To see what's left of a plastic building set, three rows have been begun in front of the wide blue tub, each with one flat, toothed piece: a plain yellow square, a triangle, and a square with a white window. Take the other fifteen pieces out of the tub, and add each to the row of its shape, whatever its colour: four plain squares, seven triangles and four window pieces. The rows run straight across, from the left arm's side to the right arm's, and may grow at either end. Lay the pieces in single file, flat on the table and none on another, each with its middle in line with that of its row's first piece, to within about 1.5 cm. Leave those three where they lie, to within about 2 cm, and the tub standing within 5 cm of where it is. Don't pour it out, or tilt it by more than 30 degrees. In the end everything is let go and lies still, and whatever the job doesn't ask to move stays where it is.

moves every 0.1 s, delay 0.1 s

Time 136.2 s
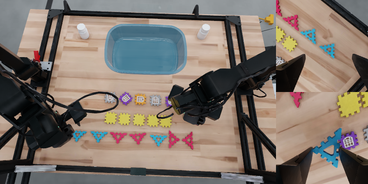C572 R554676291500600501407499537041 L442660267516597480419501441079

R516510469500488500500
R516510470500489500500
R517510471500489500500
R517510470500488500500
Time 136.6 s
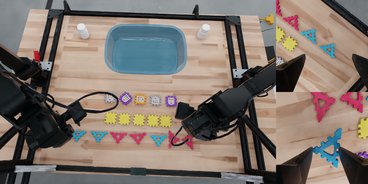C572 R560680279499600501402499522041 L442660267516597480419501441079

R516510470499488499500
R516511471500488499500
R515512470500488500500
R513518475500493500500
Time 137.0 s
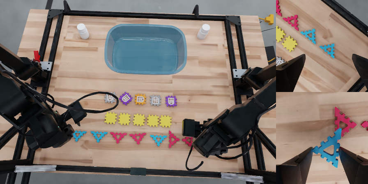C572 R567684268500600500400500506041 L442660267516597480419501441079

R510524479
R505521490
R502515496
R501506500500500500514
